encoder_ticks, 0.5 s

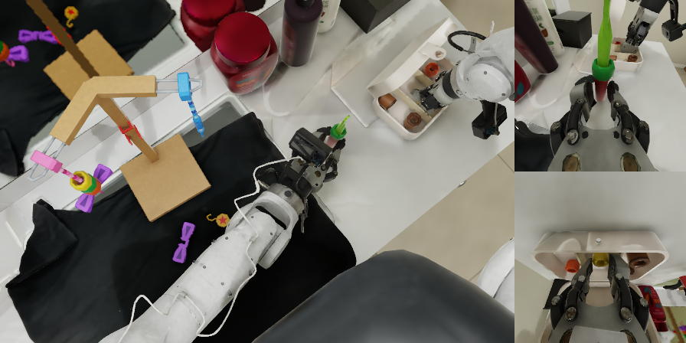R joints -119 37 61 -104 -155 6 -6, 292 -507 24, 23 4 -97, -14 99 0, 28. L joints 34 -93 13 -63 34 4 16, 332 -285 62, 26 -95 -18, -96 -27 3, 21. Camera 211 -7 980, 17 -13 -98, -61 -79 0
696,2474,2738,865,287,2119,1984,28,2431,985,2196,1326,2431,2095,2229,21

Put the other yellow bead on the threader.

721,2492,2716,852,293,2129,1984,0,2431,985,2196,1326,2431,2095,2229,0
